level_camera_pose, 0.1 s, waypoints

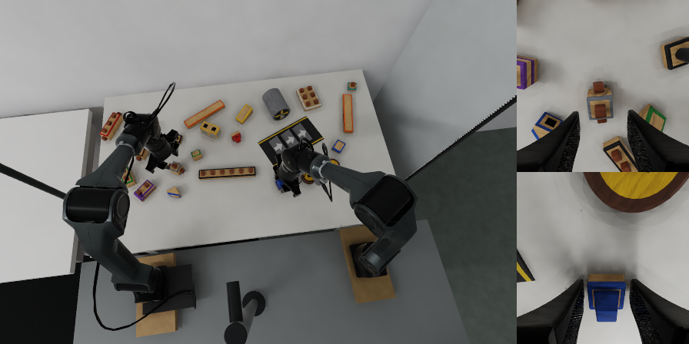R 60 892 312, -19 98 -8, 39 1 -92, 47. L -298 832 374, 1 100 2, 45 -2 89, 49. Camera 908, -2 93 37, 100 2 0
R515723328481598492539501408047 L425708343501600502545498589049

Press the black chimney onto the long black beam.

R516710329481598492539500408049 L425705350502600509571493570049
